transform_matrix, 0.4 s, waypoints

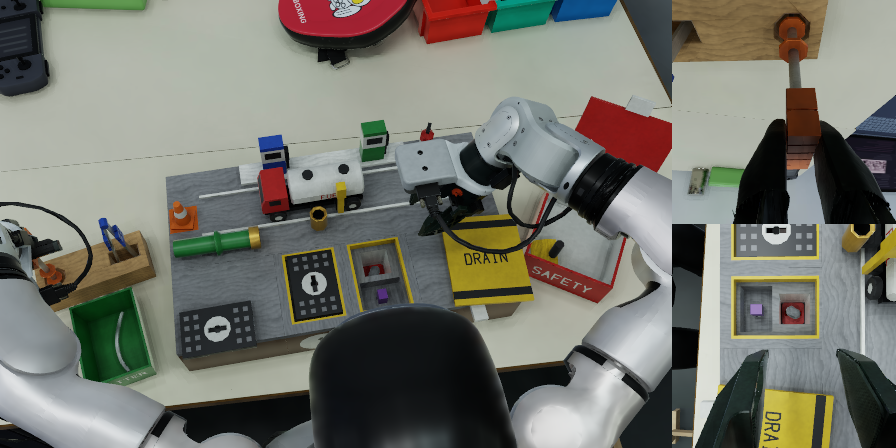R 292 -97 186, -2 50 -86, 100 4 0, 39. L 340 387 133, 44 11 -89, -23 97 0, 13. Camera -55 55 849, 46 -7 -88, -14 -99 0
right matrix: -0.034 0.999 -0.021 0.292 0.864 0.040 0.501 -0.097 0.502 -0.001 -0.865 0.186; gripper: 0.039
left matrix: -0.866 -0.233 0.443 0.340 -0.205 0.973 0.110 0.387 -0.457 0.005 -0.890 0.133; gripper: 0.013

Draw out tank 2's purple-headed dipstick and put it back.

right matrix: -0.034 0.999 -0.020 0.292 0.865 0.040 0.501 -0.097 0.501 0.000 -0.865 0.186; gripper: 0.040
left matrix: -0.860 -0.240 0.450 0.341 -0.212 0.971 0.112 0.388 -0.464 0.001 -0.886 0.117; gripper: 0.000
